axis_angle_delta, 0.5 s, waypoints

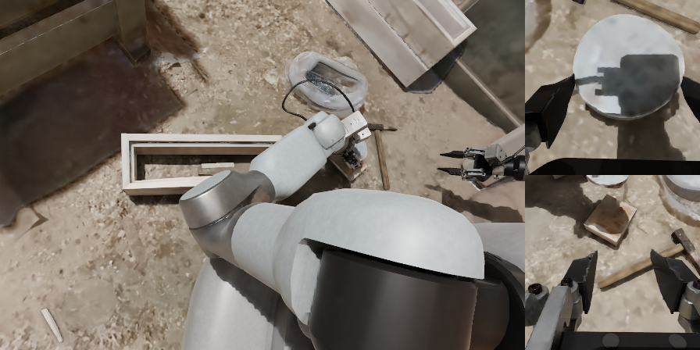R 417 -346 233, 15 70 -70, 98 -21 0, 45. L 434 -105 122, 30 -62 -73, -83 -54 12, 84. Camera -17 368 991, 32 -22 -92, 14 -95 28

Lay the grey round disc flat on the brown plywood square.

right position: 0.0 0.0 0.0; gripper: 4.5
left position: 0.2 -3.6 -4.8; rotation: 0.93 0.38 -0.02 0.9; gripper: 4.4
